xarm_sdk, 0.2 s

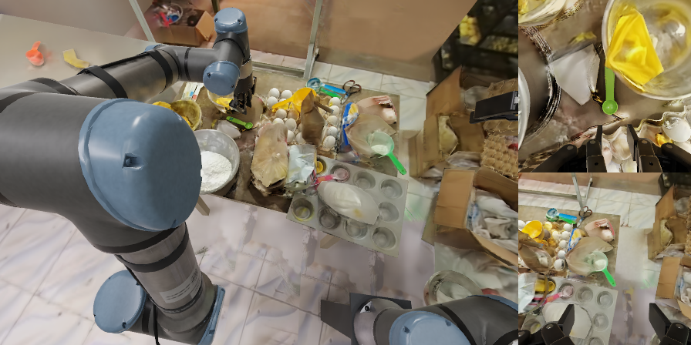R 375 -368 411, 47 -1 -88, -1 -100 0, 87. L 616 145 119, 6 -2 -100, 93 -37 7, 32. Camera 58 0 756, 44 9 -89, 13 -99 -4
right.set_servo_cartesian([374.8, -368.1, 410.5, 179.8, -28.0, -0.8])
right.set_gripper_position(845)
left.set_servo_cartesian([616.5, 145.4, 119.4, 176.2, -0.3, 68.2])
left.set_gripper_position(315)

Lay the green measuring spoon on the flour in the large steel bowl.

left.set_servo_cartesian([620.0, 144.0, 46.0, 176.3, -0.2, 68.3])
left.set_gripper_position(312)
